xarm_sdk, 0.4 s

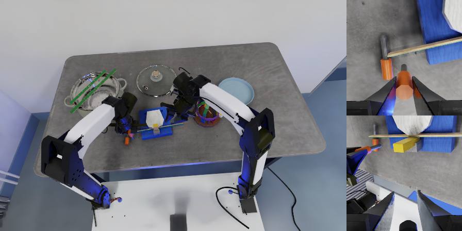R 273 3 164, -19 56 -81, -5 -83 -56, 25. L 272 183 89, 5 0 -100, -10 -99 -1, 18. Camera -118 -3 891, 50 -2 -87, -7 -100 -2
right.set_servo_cartesian([272.9, 2.5, 164.1, -145.5, 10.5, 4.0])
right.set_gripper_position(244)
left.set_servo_cartesian([272.0, 183.4, 88.9, -179.7, -2.8, -5.7])
left.set_gripper_position(175)

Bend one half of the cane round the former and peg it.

right.set_servo_cartesian([272.9, 2.4, 164.0, -145.5, 10.5, 4.0])
right.set_gripper_position(250)
left.set_servo_cartesian([294.9, 186.7, 90.6, -179.7, -3.4, -5.8])
left.set_gripper_position(0)
